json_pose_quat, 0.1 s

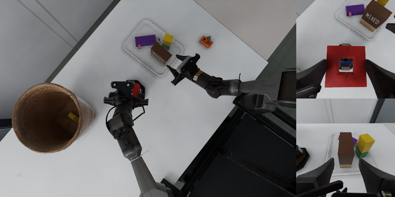R 388 -201 100, 86 -4 -50, -4 -100 0, 58. L 446 35 162, 30 -40 -87, -80 -59 0, 87. Camera 335 44 938, 5 -6 -100, -77 -64 0
{"right": {"position": [0.388, -0.201, 0.100], "rotation": [0.010, 0.867, -0.018, 0.499], "gripper": 0.058}, "left": {"position": [0.446, 0.035, 0.162], "rotation": [0.114, 0.863, -0.436, 0.230], "gripper": 0.087}}

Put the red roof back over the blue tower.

{"right": {"position": [0.389, -0.201, 0.100]}, "left": {"position": [0.454, 0.024, 0.162], "rotation": [0.115, 0.861, -0.439, 0.230], "gripper": 0.046}}
